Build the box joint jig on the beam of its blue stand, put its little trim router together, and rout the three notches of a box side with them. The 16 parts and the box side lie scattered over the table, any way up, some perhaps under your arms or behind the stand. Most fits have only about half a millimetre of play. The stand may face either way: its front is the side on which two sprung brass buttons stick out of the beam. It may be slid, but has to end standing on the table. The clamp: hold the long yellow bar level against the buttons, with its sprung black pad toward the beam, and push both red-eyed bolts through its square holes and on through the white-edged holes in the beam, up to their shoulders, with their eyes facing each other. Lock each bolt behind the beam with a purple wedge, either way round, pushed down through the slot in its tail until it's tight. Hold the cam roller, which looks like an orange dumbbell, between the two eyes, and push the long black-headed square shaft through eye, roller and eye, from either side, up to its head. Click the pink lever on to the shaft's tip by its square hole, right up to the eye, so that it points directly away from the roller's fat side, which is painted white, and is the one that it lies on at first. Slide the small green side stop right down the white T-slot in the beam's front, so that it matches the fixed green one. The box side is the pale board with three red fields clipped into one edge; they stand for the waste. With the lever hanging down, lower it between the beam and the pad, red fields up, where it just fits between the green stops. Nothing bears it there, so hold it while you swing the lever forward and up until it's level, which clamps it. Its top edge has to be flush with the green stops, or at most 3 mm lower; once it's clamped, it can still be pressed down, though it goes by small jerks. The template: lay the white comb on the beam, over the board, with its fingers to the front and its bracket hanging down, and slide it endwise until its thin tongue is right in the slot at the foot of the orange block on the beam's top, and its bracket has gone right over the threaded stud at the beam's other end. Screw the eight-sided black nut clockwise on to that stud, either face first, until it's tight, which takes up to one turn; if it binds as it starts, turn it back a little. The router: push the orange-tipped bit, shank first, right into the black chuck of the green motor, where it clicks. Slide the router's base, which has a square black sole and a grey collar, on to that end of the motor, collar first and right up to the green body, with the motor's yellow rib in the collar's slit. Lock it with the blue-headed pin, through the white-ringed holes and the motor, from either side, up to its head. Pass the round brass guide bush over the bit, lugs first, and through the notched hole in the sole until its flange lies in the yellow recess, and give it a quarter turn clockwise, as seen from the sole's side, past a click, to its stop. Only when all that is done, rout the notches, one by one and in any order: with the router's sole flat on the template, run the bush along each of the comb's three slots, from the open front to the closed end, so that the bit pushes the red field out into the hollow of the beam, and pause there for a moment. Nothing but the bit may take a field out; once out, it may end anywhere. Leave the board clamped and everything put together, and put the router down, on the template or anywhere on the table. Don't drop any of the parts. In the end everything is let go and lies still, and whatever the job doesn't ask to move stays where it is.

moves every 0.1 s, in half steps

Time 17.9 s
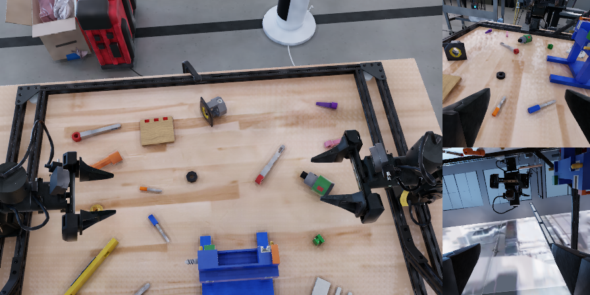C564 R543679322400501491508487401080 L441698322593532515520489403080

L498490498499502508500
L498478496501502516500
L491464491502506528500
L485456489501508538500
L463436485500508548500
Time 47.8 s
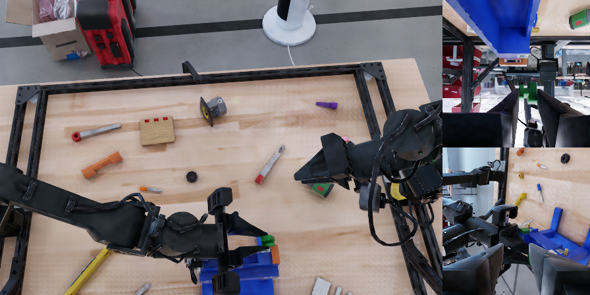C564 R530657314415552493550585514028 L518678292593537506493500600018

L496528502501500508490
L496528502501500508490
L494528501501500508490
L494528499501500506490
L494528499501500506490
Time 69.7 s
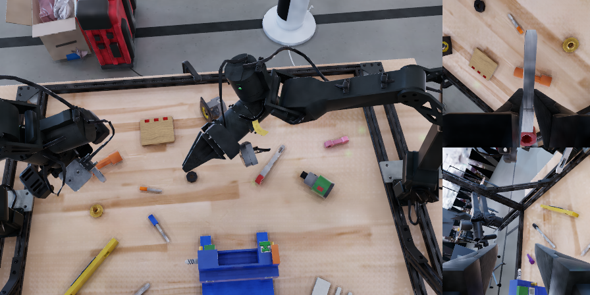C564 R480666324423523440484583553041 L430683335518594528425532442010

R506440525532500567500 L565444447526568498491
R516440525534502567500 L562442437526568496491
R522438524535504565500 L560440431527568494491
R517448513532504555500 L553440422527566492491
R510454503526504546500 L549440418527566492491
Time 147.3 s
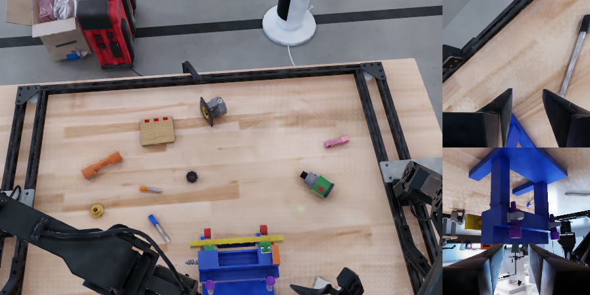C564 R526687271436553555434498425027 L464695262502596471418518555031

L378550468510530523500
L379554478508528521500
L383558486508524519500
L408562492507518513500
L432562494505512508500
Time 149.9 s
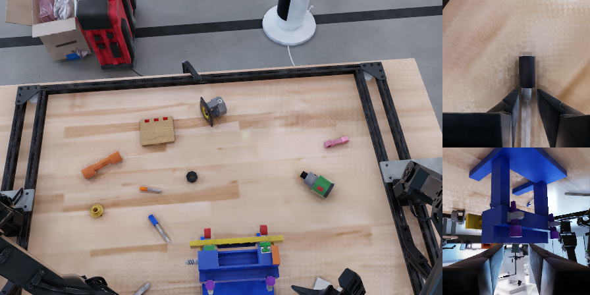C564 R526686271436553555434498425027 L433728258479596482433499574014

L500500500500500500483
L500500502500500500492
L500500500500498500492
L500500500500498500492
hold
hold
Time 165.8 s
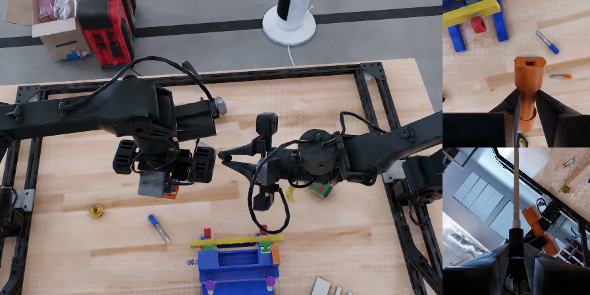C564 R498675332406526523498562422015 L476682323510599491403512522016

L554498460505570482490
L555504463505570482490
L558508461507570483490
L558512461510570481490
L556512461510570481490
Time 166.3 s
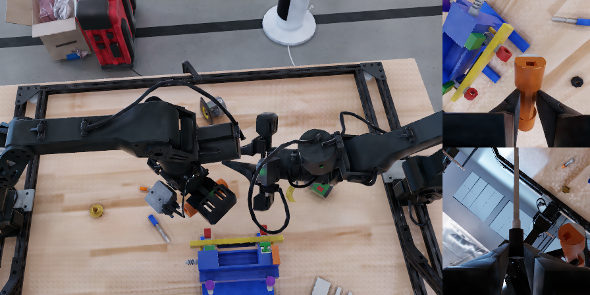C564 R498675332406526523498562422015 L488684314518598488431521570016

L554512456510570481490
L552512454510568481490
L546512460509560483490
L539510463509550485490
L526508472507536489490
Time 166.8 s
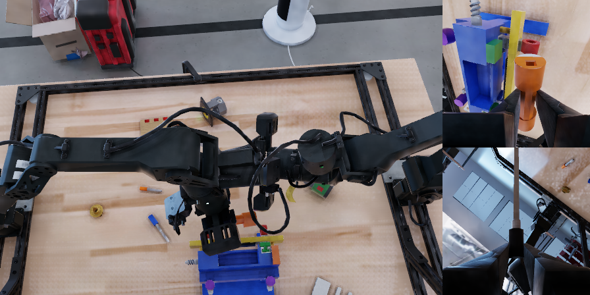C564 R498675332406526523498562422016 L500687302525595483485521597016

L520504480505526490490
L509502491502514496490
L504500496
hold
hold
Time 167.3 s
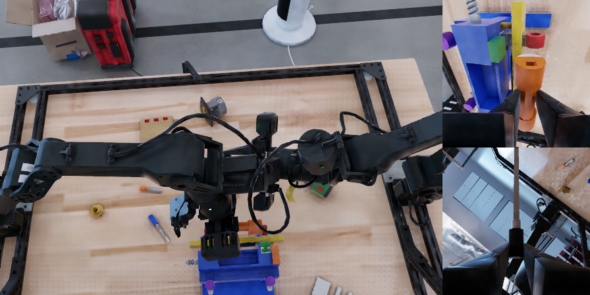C564 R498675332406526523498562422016 L502687300526595482494520598016

hold
R509512491503496492490
R520522480507494489490
R537536465514488481490
R548544454518484475490
R559522443534472477490
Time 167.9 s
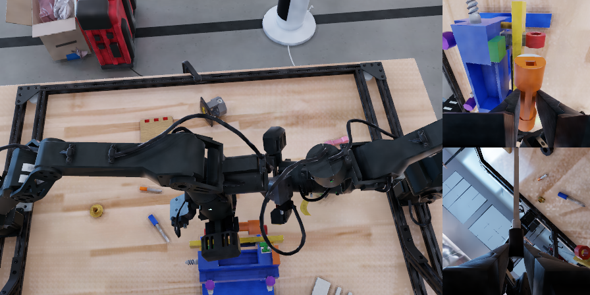C564 R506681324409537516516569429016 L502687300526595482494520598016

R566500435546460480490
R566478435553452486490
R567472441551450490490
R569474448551450492490
R572472454550450496490
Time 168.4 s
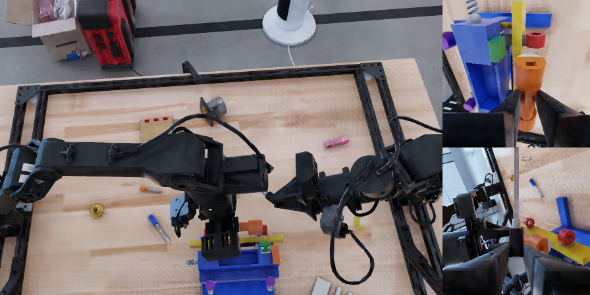C564 R521677310410544497543586473016 L502687300526595482494520598016

R576480460550448500490
R579482467550448502490
R581486471550448504490
R582490477550448506490
R583496487549448508490
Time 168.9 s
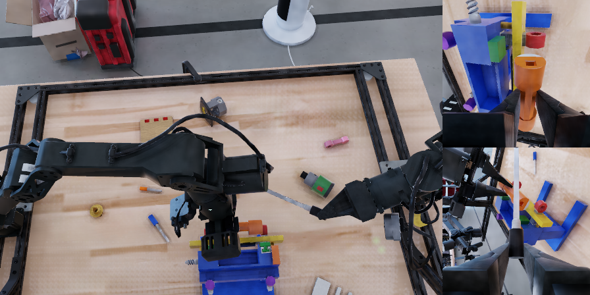C564 R543672301417549475538585537016 L502687300526595482494520598016

R585500491547446510490
R577510496549448512490
R570518502551450512490
R551534508555456509490
R535544513560462507490
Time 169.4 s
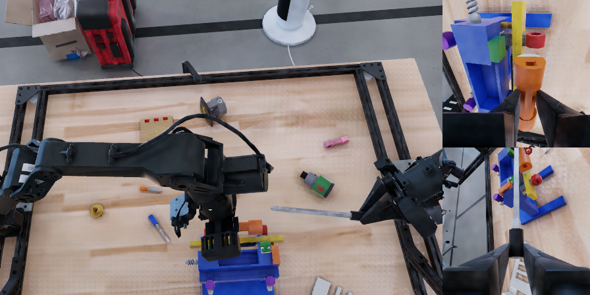C564 R560675301425555463508563577015 L502687300526595482494520598016

R510558519566474502490
R496572522570482498490
R505576510548490498490
R522578498528494500490
R516566497510500499490
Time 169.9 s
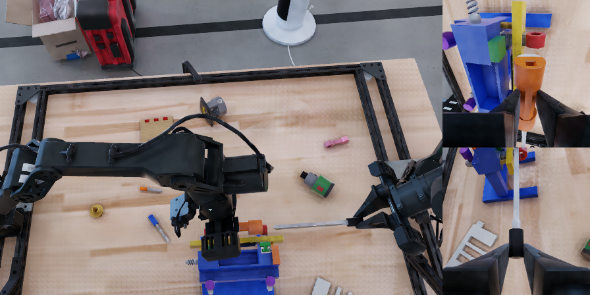C564 R563693304430569480494523597015 L502687300526595482494520598016

R502548498
R498524500
R500508498
hold
hold
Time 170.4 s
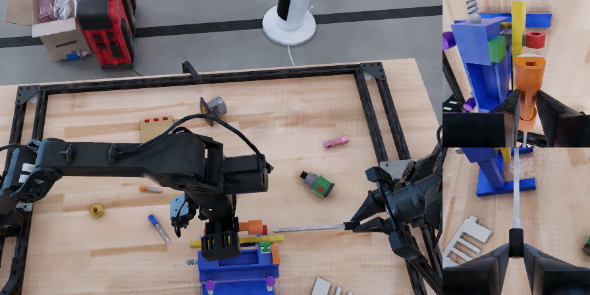C564 R563698304431569481494521598016 L502687300526595482494520598016

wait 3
L496506502499500506490
L492512505499500512490
L470546503500500528490
L450578504500500542490
L472550502500500526490
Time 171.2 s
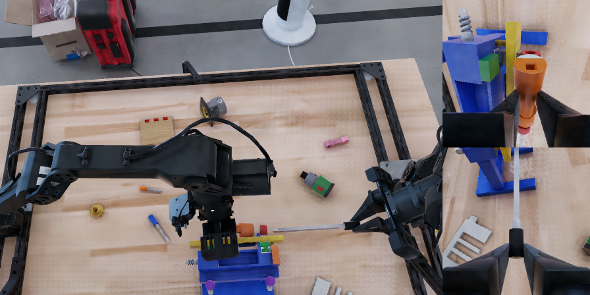C564 R563698304431569481494521598016 L498692301514597481491520598016

L496518502501500506490
L506508501502500498490
L510506501500500496490
L502518500500500502490
L494532499501500510490
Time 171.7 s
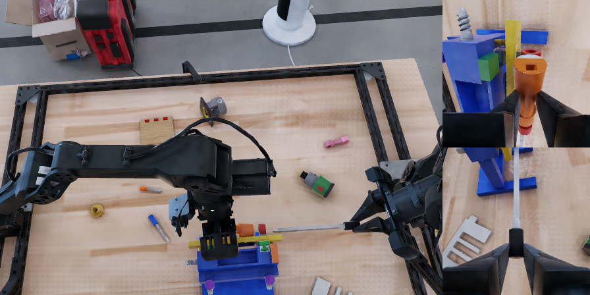C564 R563698304431569481494521598016 L498693301514597481491521597016

L488540501501500514490
L486544503501500516490
L504516500502500502490
L524482500501500486490
L524482500501500484490
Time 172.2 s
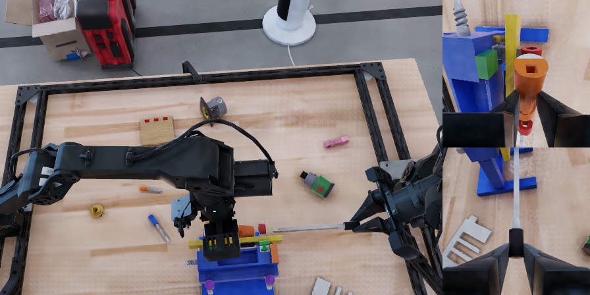C564 R563698304431569481494521598016 L500694301516597481491520598016

L522482500501500484490
L512488501501500488490
L502498500501502492490
L500508498501502494490
L500510500501500494490
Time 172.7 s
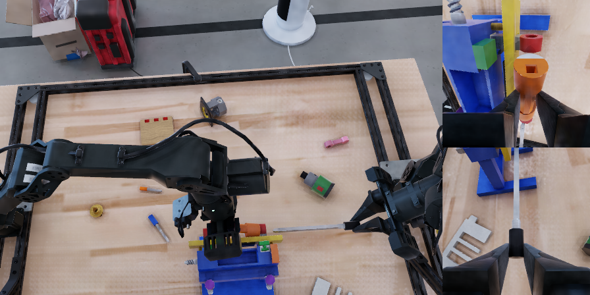C564 R563698304431569481494521598016 L502693301524595482493520598016

L500512498
L500512500500500496490
L500514500
L500516500
L498520498
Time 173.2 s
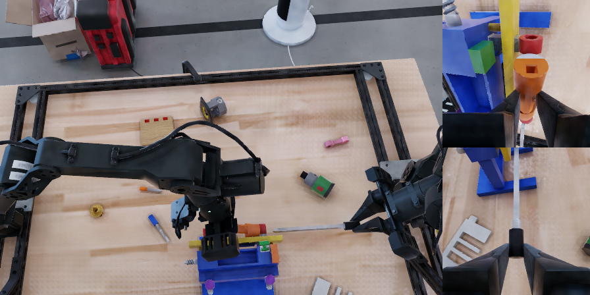C564 R563698304431569481494521598016 L502693301528594482494521598016

L498522500
L498522496
L498522498
L498524496
L499526494
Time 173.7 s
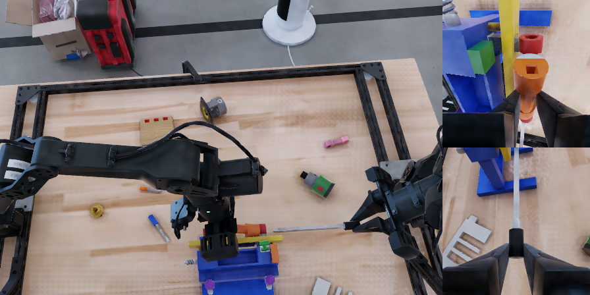C564 R563698304431569481494521598016 L502693301529594482494521598016

L497526494
L498524496
L498522496
L496522496
L498522498
L498524496
L498522496
L496522496
L498522496
L496524496
L496524496
L498522498
L498524496
L498522496
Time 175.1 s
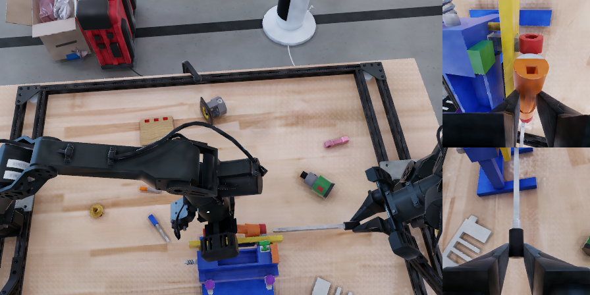C564 R563698304431569481494521598016 L502693301530594482494521598016

L498510496500498496490
L498498496501496486490
L500498496501498486490
L500494496501498486490
L500484496502496482490
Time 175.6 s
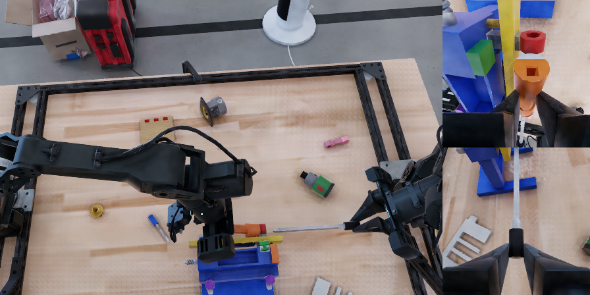C564 R563698304431569481494521598016 L502693301540590484494520598016

L500486496501496486490
L502480498501496484490
L502474498502496480490
L502478498501496484490
L500490500501498494490
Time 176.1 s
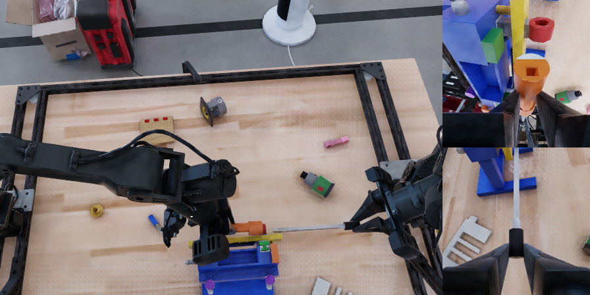C564 R563698304431569481494521598016 L503688300552584486493520598016

hold
hold
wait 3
L494502503500498502490
L489502507499496506490
L491504507502496504490
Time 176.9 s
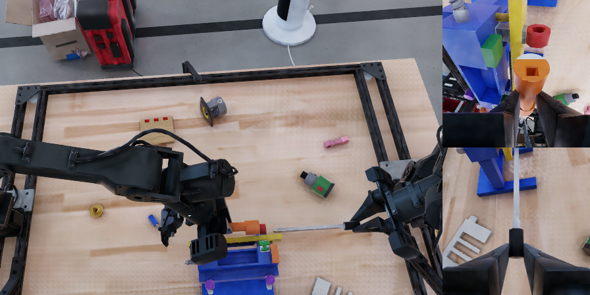C564 R563698304431569481494521598016 L501688301550585487492520598016

L498508504
L502510500
L502508502
L504504500
L506502501
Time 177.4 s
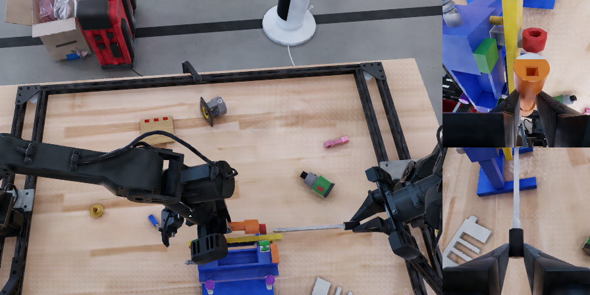C564 R563698304431569481494521598016 L501690302551585488491519598016

L510500501
L508502503
L506502501
hold
hold
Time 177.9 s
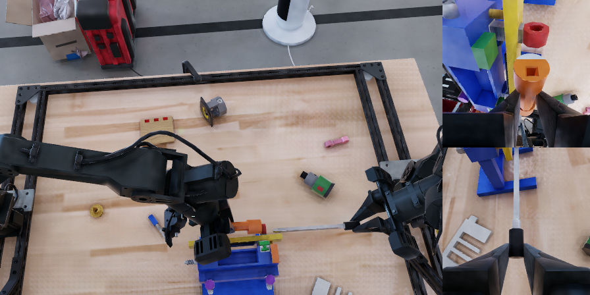C564 R563698304431569481494521598016 L503690302550585488491519598016

hold
L502500498
L500504502500500498490
L500506500500500496490
L500508500
L500506498500500496490
L500504500501500494490
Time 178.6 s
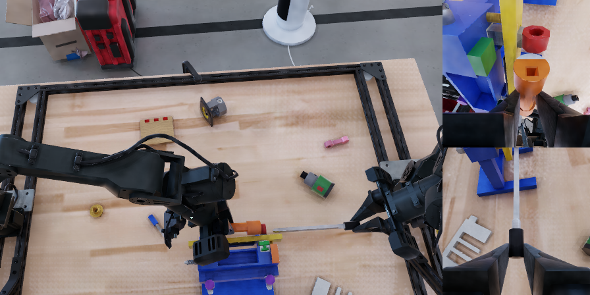C564 R563698304431569481494521598016 L502691301552584488491520598016

L500506500
L500504500500500496490
hold
hold
hold
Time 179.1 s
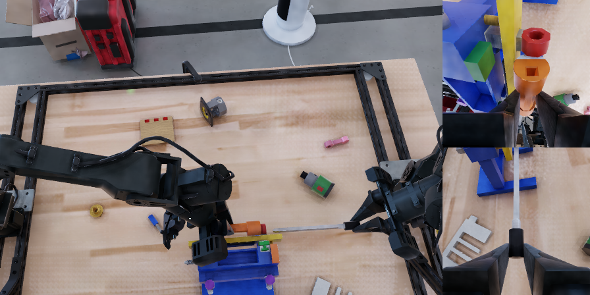C564 R563698304431569481494521598016 L502692301554583488492520598016

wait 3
L500504502500500498490
L498508500500500496490
L498512500500500496490
L498510502501500494490
L498510498
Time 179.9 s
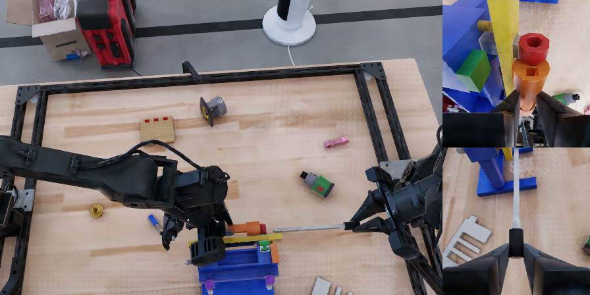C564 R563698304431569481494521598016 L502694301557581488493520598016

L500512498
L500512500
L498512498
L498512498
L498510498
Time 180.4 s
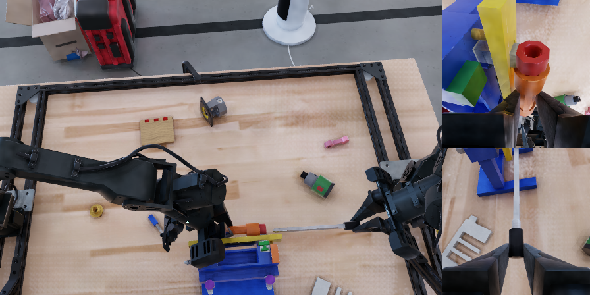C564 R563698304431569481494521598016 L502697301558580488493520598016

L498508496
L498508496
L498506496
L498504500
hold
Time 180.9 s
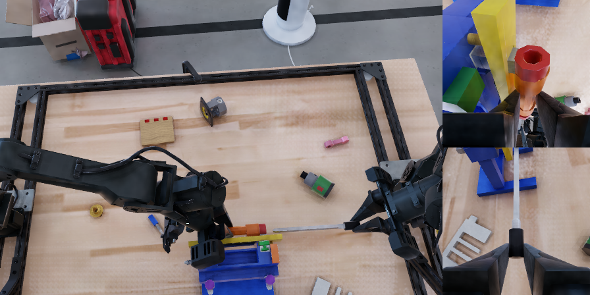C564 R563698304431569481494521598016 L502698301558580488493519598016

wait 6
R496500504 L500500498
R492500505500498500490 L501500494500498498490
R489502507
R490502505
R494502503
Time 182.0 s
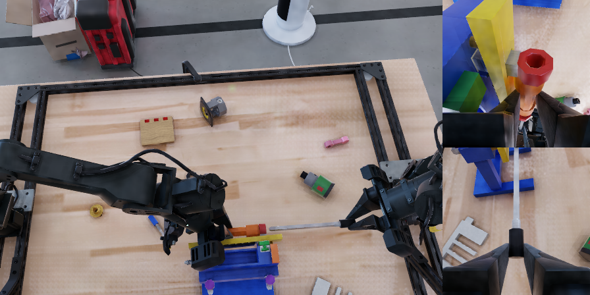C564 R561699305431570481494521598016 L502698301559580489492519598016

hold
hold
hold
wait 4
R498498502500498502490 L500500500498500498490
L500496502
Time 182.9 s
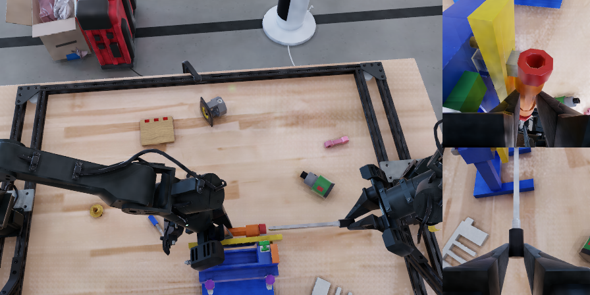C564 R561699305431570480493521598016 L502698301559580489492520598016

R496498502
R494500501
R492500501
R490500499
R488498499
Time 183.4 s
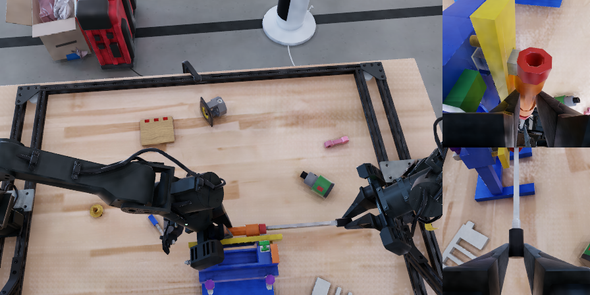C564 R559698305430569479493522597016 L502698301559580489492520598016

R490500497
R490500497
R488498499
R490498499
R492498499
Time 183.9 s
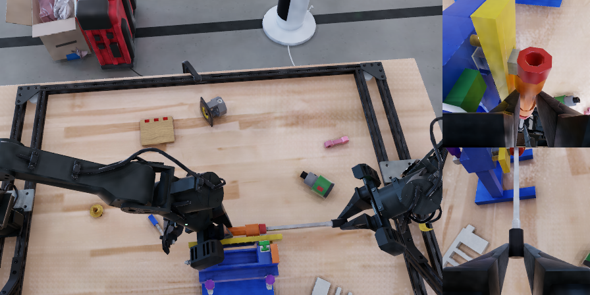C564 R557698305430569479492522597016 L502698301559580488492520598016

R492498499
R490498499
R490498499
R492498499
R492498499
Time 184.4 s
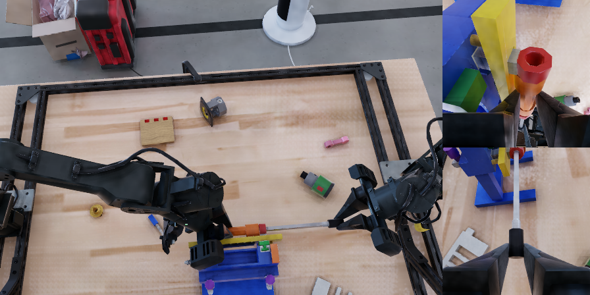C564 R555698305430569479493522597016 L502698301559580488492520598016

R490498499
R492498499
R496498500
hold
hold
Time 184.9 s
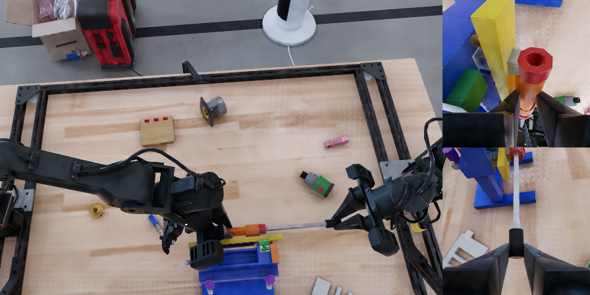C564 R554698305430569479493522597016 L502698301559580488492520598016

R498500498502500502490
R498500500501500506490
R486500499
R476500498
R470498497
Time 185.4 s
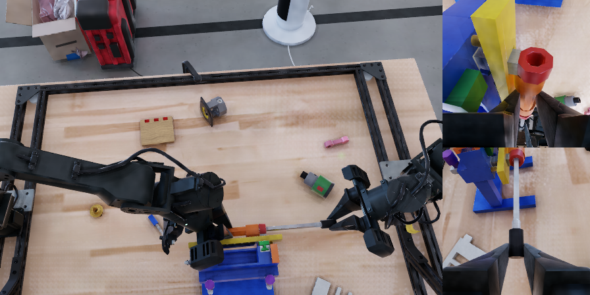C564 R551698305429568480492521597016 L502698301559580488492520598016

R468498495
R470500497
R472500498
R484502499
R494502499
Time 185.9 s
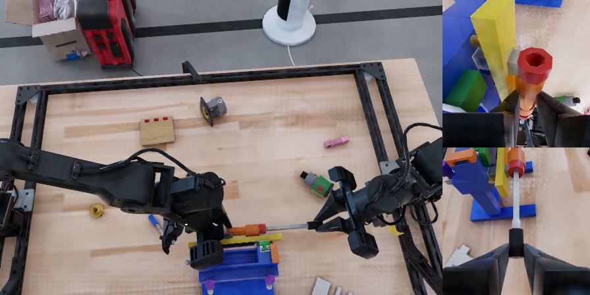C564 R545699304430569480492520598016 L502698301559580488492520598016

hold
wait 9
R488498499500498500508
R474500498
R468498497
R468496495
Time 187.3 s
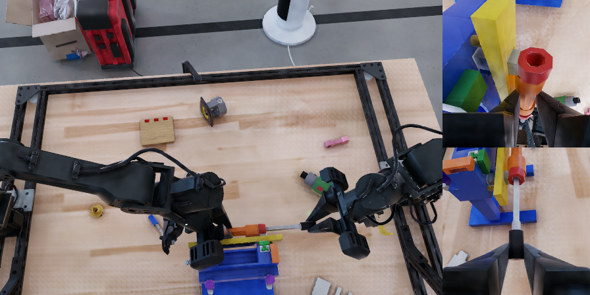C564 R541699304430569480492520598016 L502698301559580488492520598016

R468496497
R468496497
R470498497
R468496497
R476498498
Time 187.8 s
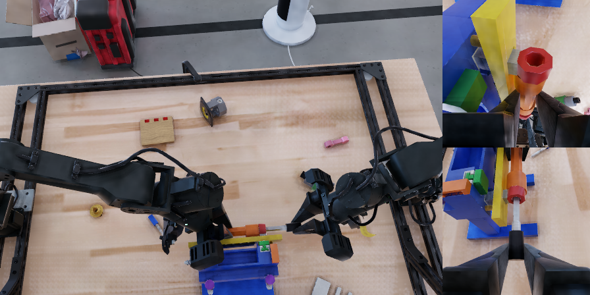C564 R533699303431569480492520598016 L502698301559580488492520598016

R484498499
R486498499
R486496499
R486498497
R486498499
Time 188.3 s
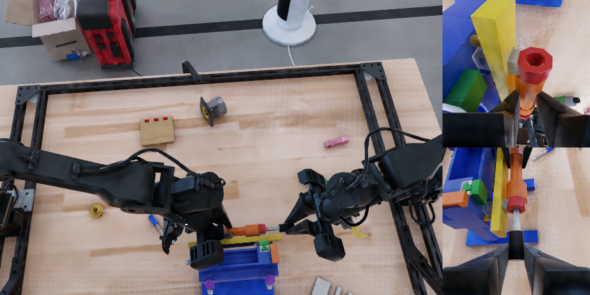C564 R530699303431569480492520598016 L502698301559580488492520598016

R488498499
R488498499
R488498499
R488498499
R486498499
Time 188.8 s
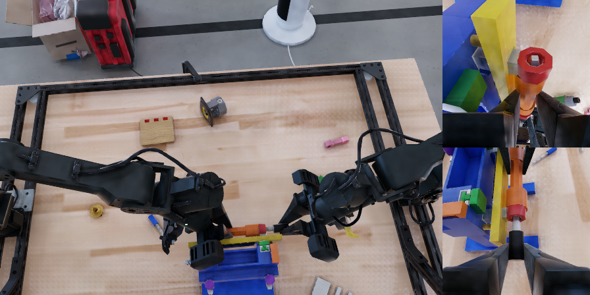C564 R527699303431569480492520598016 L502698301559580488492520598016

R486500499
R484498499
R486498497
R486498499
R486498499500500502500
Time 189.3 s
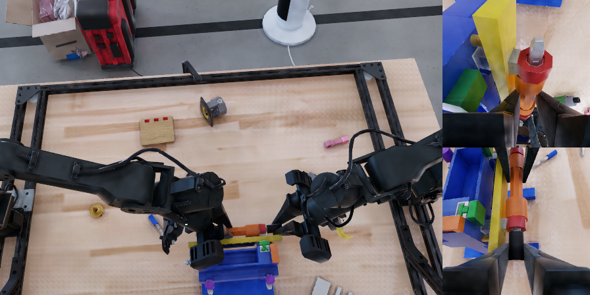C564 R523699302430569480492520598016 L502698301559580488492520598016

R490498499
R496498500
hold
hold
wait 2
R498500502500500500514 L500500500500502500514
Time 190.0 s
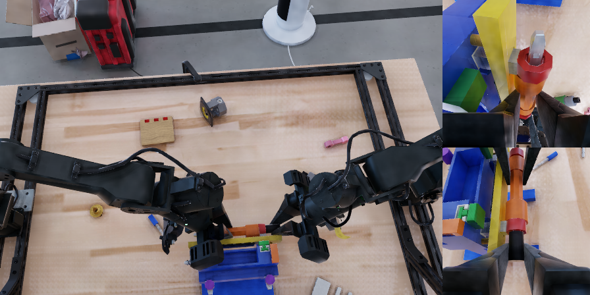C564 R523699302430569480492520598016 L502698301559580488492520598016

R500500500500500500511 L502500500500500500513
R500498500500500500507 L502500498500500500511
L500500498
hold
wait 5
R512488503
